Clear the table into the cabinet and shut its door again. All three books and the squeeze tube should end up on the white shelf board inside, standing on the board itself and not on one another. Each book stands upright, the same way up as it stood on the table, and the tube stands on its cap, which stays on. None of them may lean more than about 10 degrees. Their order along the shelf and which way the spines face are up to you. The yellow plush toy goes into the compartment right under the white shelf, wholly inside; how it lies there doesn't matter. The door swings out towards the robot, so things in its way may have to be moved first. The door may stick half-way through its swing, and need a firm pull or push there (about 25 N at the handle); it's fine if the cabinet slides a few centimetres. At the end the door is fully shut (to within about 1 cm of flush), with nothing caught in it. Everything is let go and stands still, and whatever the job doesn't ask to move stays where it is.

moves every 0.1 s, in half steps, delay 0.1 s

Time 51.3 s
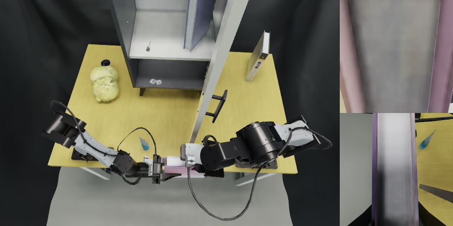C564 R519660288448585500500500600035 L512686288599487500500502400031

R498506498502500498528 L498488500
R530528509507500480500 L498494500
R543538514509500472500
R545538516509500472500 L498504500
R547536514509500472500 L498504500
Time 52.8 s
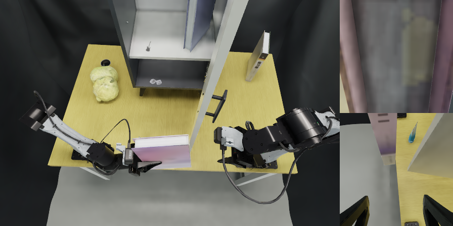C564 R542655300440579506513503599066 L491663297595471507505493400031

R608526657503568488500 L474496617516456539490
R599532653501570484500 L500494620518452545490
R595536642499566482500 L518486623516454543490
R590538628495560484500 L526482621514458541490
R584536624493558488500 L532478621510462540490
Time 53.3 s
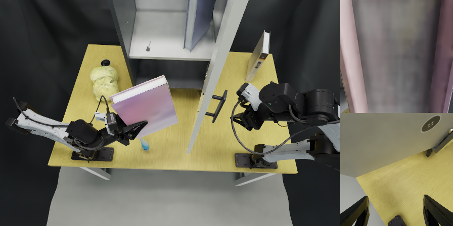C564 R561657336452579539564501576066 L481645326587472540539491408031

R578532624494556494500 L542472616506466536490
R572532627496552496500 L545472614502472534490
R568532627496548498500 L546472616499474530490
R568530629498544500500 L544476624495476526490
R572526629500542502500 L544476632493478524490
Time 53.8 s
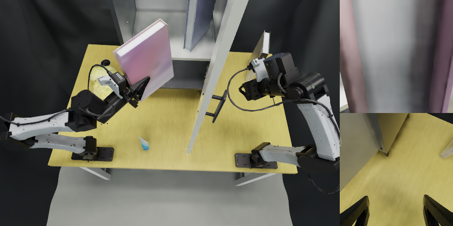C564 R577663367478581554592500538066 L482628356570476567568497427031

R574528631502538502500 L547486640493480520490
R576524627504538502500 L549496646491480518490
R576524627508536502500 L557514649489484519490
R578522630510534502500 L561522653489488517490
R584514632514534501500 L567532655489492515490
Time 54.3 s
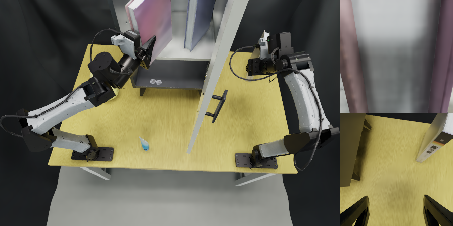C564 R593673397496582558600499509066 L486619388554478582583500445031

R588508634518536501500 L570536657489496513490
R590510632520536501500 L573540643490500508490
R592512630520536499500 L574542631490504506490
R584512616518532499500 L569542603492506506490
R575512603518530497500 L562534585492508504490
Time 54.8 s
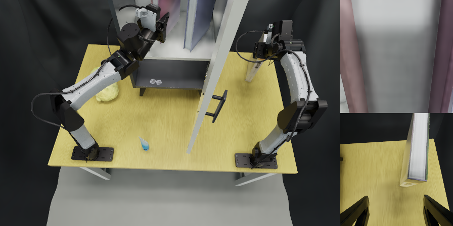C564 R610681426509577563599499486066 L497623420547483586588502452031

R553508566514522499500 L555530571494506502490
R538504538510516500500 L551526568494506502490
R523492513506510500500 L543526556494506502490
R516488501504508500500 L534532546492504504490
R512490493502506500500 L523532527490504504490
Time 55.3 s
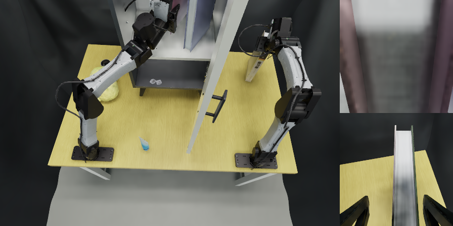C564 R618685438516572567597500477066 L506626435548482586587502451031

R512492491 L517528513490504504490
R510496490 L512524505490504504490
R509498486496504500500 L510518504492504504490
R509498486496504500500 L510518504492504504490
R505498488 L510518504492504502490
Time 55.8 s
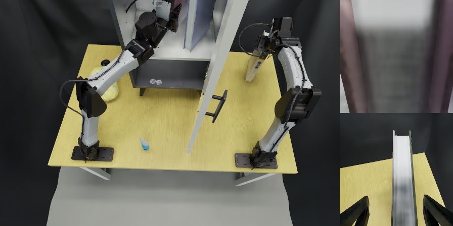C564 R618684439517571568597500475066 L507628437549483586587502451031

R503498488 L510518506492502502490
R500494492 L508520506494502502490
R500492494 L506518506
R500490496 L504514504
R500488498 L500506502
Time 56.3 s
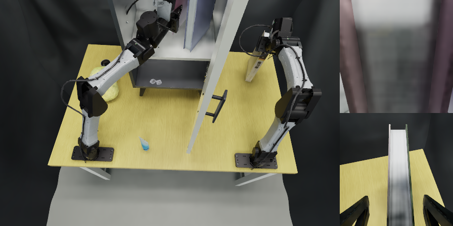C564 R619685438518573566597500474066 L508630437550486585586501449031

R500488500
R500488500
R500490500
R500492500
R500494502
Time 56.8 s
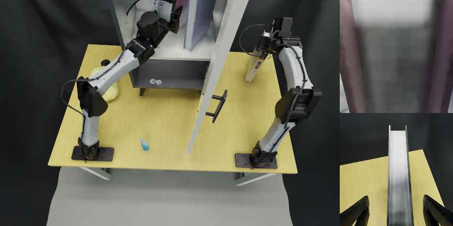C564 R619684437518572567597500474066 L509630437550487585586501449031

hold
hold
R500504500
R500504500
R500504500
R498504500
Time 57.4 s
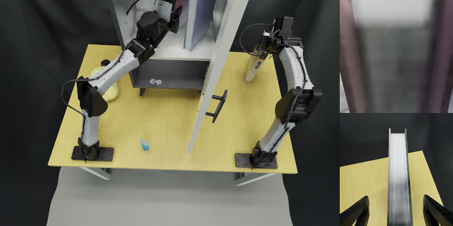C564 R619683438518572567597500474066 L508631438550487585586501449031

R498504500 L498496498
R498504500 L498494498
R498504500 L498494498
R498504500 L498494498
R502512506500498500500 L498502498
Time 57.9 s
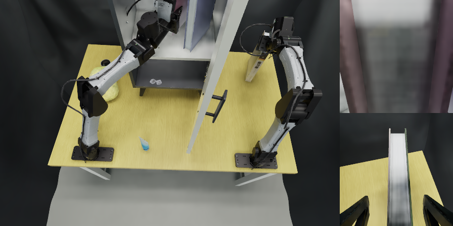C564 R619683438518572567597500474066 L508631438550487585586501449031

R508518510500496500500 L498510498
R513540519500492500500 L498522498
R515562527498490500500 L496524496
R510578534498490500491 L494512492
R502586540498492500491 L489494486
